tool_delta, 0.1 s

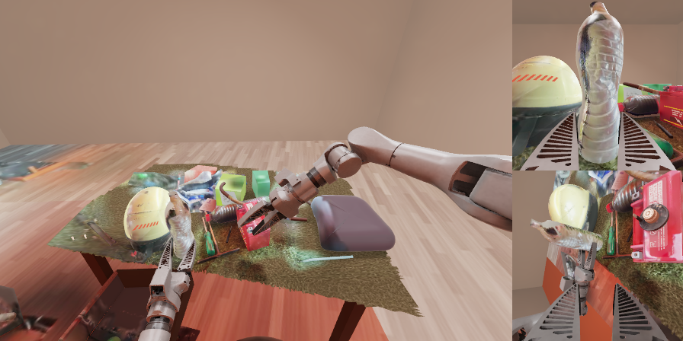R -19 474 463, -75 66 -10, 62 74 26, 60. L -263 607 509, -4 -6 100, 100 0 4, 73. Base. Camera 660, 0 50 86, 100 0 0

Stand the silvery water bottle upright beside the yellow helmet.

R500500500500500500501 L500502500500499500535 B500500500
